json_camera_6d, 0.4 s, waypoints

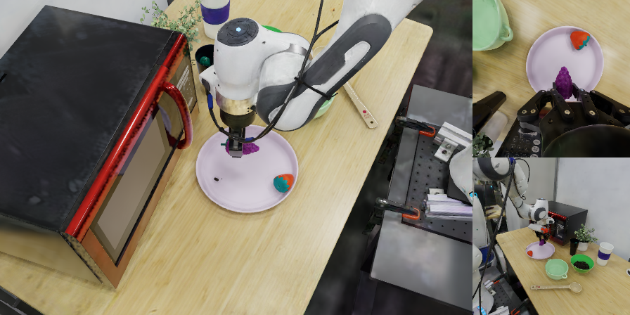R 4 -27 1062, 1 54 84, -8 84 -53, 41. Camera 972, 0 -54 -84
{"arm": {"position": [0.004, -0.027, 1.062], "rotation": [0.997, 0.065, -0.049, -0.081, 0.842, -0.534], "gripper": 0.041}}

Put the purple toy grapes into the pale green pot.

{"arm": {"position": [0.101, -0.135, 1.114], "rotation": [0.997, 0.066, -0.048, -0.081, 0.842, -0.533], "gripper": 0.001}}
